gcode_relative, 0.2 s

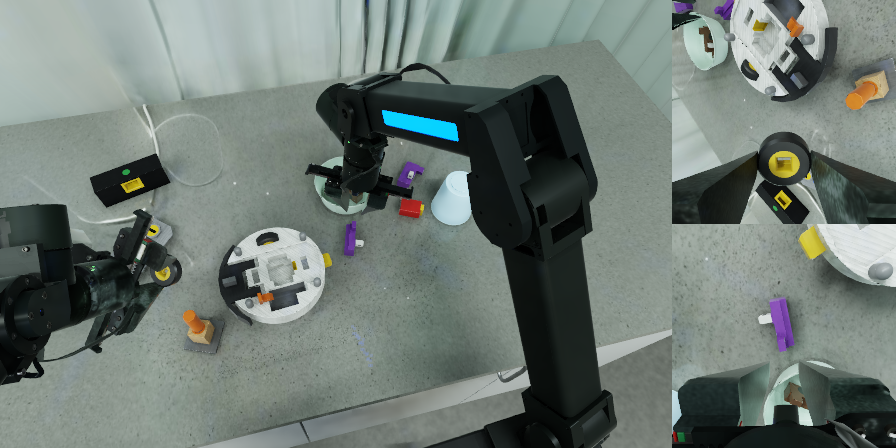R 416 -132 87, 2 3 -100, 52 85 3, 25. L 314 164 201, 46 -39 -80, -53 60 -60, 40. Camera 28 15 713, 50 -15 -85, -26 -96 1

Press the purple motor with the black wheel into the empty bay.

T1 G91 G1 X-2.7 Y2.1 Z-12.5 A-0.5 B0.7 C6.6 S26.3
T2 G91 G1 X0.0 Y0.0 Z0.0 A0.0 B0.0 C0.0 S0.0
